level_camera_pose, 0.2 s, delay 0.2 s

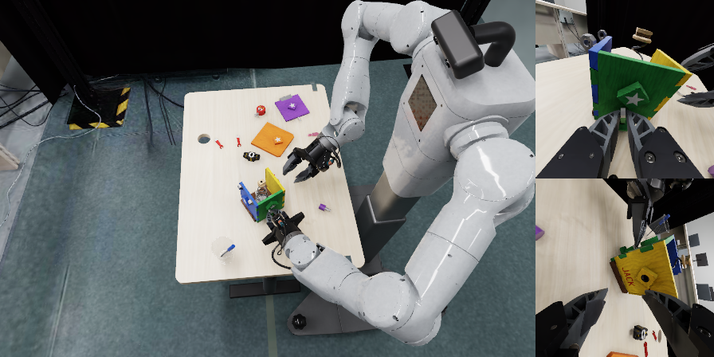R 73 991 590, -66 64 -38, -69 -72 -1, 60. L 8 1018 462, -38 48 79, 82 -22 53, 7. Camera 1071, 0 86 50, 100 0 0
R518748397434564462431428499060 L502754366462548579582478553007

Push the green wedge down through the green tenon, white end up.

L503755366455549575583493555000
